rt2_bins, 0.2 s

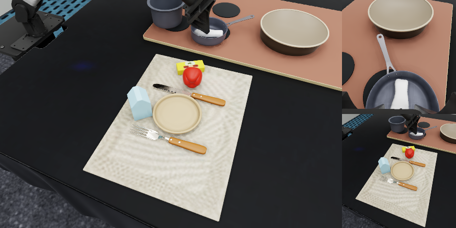R 567 188 48, 73 27 -63, 34 -94 0, 50. Camera 731 -447 468, -25 52 -82, 92 40 -2

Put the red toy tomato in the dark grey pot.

0 131 113 147 127 131 125 82
